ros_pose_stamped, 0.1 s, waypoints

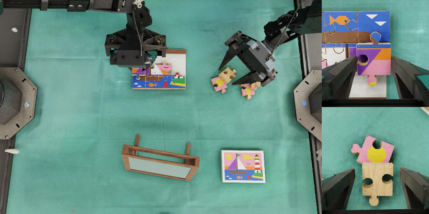R 84 -178 32, -35 53 -77, 74 66 12, 50. L 106 76 36, -38 1 -92, 0 100 1, 37. Camera -133 8 664, 19 1 -98, 1 -100 0
right_pose: {position: {x: 0.0839, y: -0.1776, z: 0.0323}, orientation: {x: -0.365, y: -0.868, z: -0.189, w: 0.278}}
right_gripper: {position: 0.0502}
left_pose: {position: {x: 0.1056, y: 0.0757, z: 0.0355}, orientation: {x: -0.001, y: -0.981, z: -0.006, w: 0.194}}
left_gripper: {position: 0.0370}

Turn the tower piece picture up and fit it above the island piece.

right_pose: {position: {x: 0.0830, y: -0.1773, z: 0.0325}, orientation: {x: -0.368, y: -0.868, z: -0.185, w: 0.279}}
right_gripper: {position: 0.0497}
left_pose: {position: {x: 0.1056, y: 0.0766, z: 0.0308}, orientation: {x: 0.001, y: -0.981, z: -0.002, w: 0.195}}
left_gripper: {position: 0.0256}
